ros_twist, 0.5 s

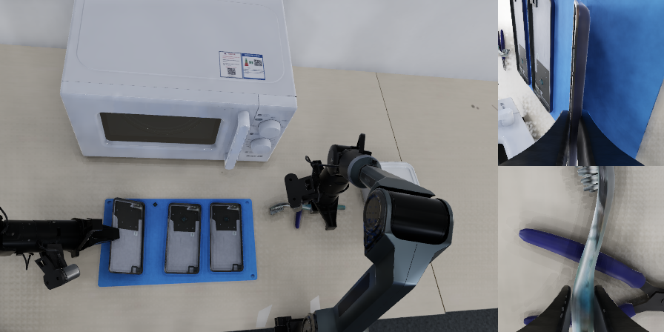R 285 -372 26, -7 -7 -100, 100 2 -7, 15. L 223 83 42, 14 -83 -54, 1 54 -84, 6. Camera -5 -10 867, 41 -22 -88, -8 -98 21

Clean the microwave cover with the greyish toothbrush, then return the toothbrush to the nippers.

right_twist: {linear: {x: -0.001, y: 0.000, z: 0.000}, angular: {x: 0.00, y: 0.00, z: 0.00}}
right_gripper: {position: 0.000}
left_twist: {linear: {x: 0.001, y: 0.000, z: 0.000}, angular: {x: 0.00, y: 0.00, z: 0.00}}
left_gripper: {position: 0.000}
